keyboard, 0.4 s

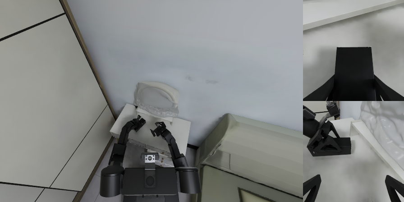R 27 1035 534, -55 44 71, 75 -11 65, 99. L -118 1138 629, 52 67 54, 74 -3 -67, 50. Camera 1206, 0 78 63, 100 1 0

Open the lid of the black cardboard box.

L> a16 r12 s24 i3 e15 l4 x3
